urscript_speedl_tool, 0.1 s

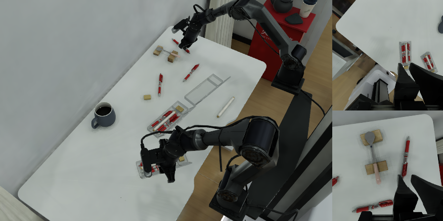R 105 1172 1245, -16 95 26, 67 -9 73, 29. L -17 1014 479, -23 97 10, -21 -15 97, 24. Camera 1232, 0 82 58, 100 0 0

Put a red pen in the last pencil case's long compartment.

speedl(in_tool([0.048, 0.023, 0.047, 0.05, -0.03, 0.24]), a=5) # right
rq_move(179) # right
speedl(in_tool([0.000, 0.000, 0.000, 0.00, 0.00, 0.00]), a=5) # left
rq_move(193) # left
